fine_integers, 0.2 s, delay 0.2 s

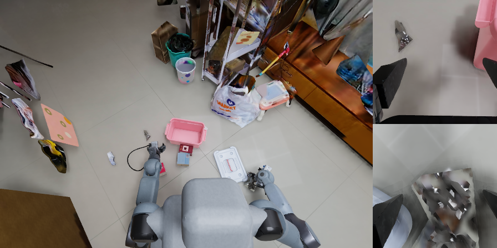R 243 -437 11, 11 -9 -99, -61 -79 0, 90. L 488 278 171, 71 5 -70, 8 -100 1, 84. Camera 32 57 1492, 42 0 -91, -2 -100 -1
24297,-43702,1093,29225,-10024,2107,8999,48754,27777,17064,-28712,-1238,-12095,8421

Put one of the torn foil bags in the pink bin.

24503,-43818,732,29203,-10003,2111,8372,56531,35420,10191,-28585,-6141,-7992,6646
